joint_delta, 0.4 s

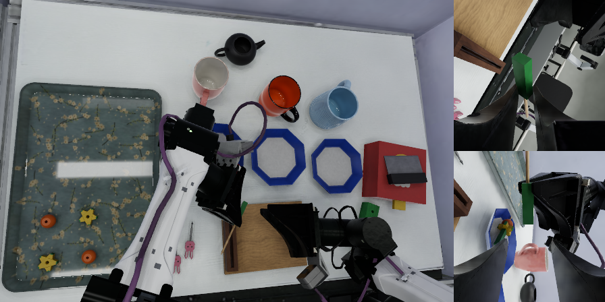R joints 31 95 22 64 -54 -85, 260 -15 127, 8 99 -8, 22 6 97, 47. L joints -21 122 96 -80 58 11, 252 59 126, -44 -74 -51, -14 -50 85, 16. Camera 300 200 708, 15 -21 -97, -2 -98 21

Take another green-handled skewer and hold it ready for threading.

R509515503512507494501 L500500500500500500484
